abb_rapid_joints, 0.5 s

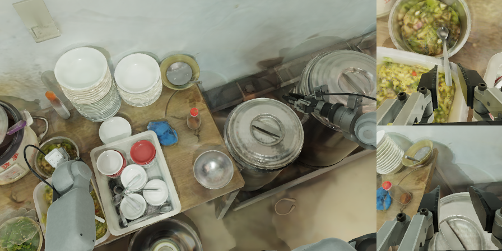R joints -148 9 118 118 117 -27 11, 530 -345 228, 81 31 -50, 12 -92 -37, 36. L joints 106 47 -50 -82 -156 30 -27, 639 436 141, 45 13 -88, 29 -96 0, 22. Camera 162 212 1280, 36 -17 -92, -42 -91 0
T_ROB_R: MoveAbsJ [-148.3,9.4,118.0,117.6,117.3,-27.1,11.2], vmax, fine, tool0;
T_ROB_R: g_MoveTo 36.3;
T_ROB_L: MoveAbsJ [106.1,47.0,-50.4,-82.3,-156.0,29.7,-27.0], vmax, fine, tool0;
T_ROB_L: g_MoveTo 22.0;

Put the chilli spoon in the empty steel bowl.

T_ROB_R: g_MoveTo 37.4;
T_ROB_L: MoveAbsJ [113.5,46.1,-52.9,-82.3,-153.7,23.6,-27.0], vmax, fine, tool0;
T_ROB_L: g_MoveTo 21.3;
